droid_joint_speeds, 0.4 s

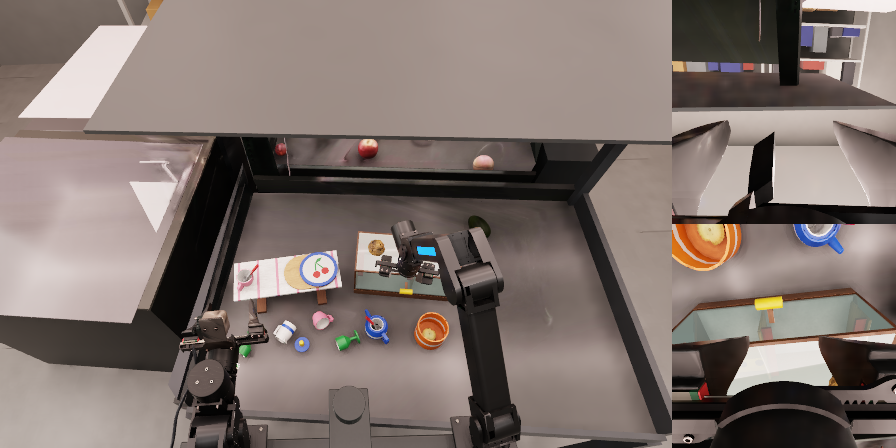R joints 13 136 80 -22 3 26, 433 -159 198, 20 -2 -98, 23 97 3, 72. L joints 0 2 0 -2 -2 -1, 245 260 455, 99 5 -11, -5 100 -3, 84. Camera -84 30 1219, 57 0 -82, -3 -100 -2

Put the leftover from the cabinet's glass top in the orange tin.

[0.09, 0.10, 0.41, -0.18, 0.03, -0.11, 0.13, 0.00, 0.00, 0.00, 0.00, 0.00, 0.00, 0.00]
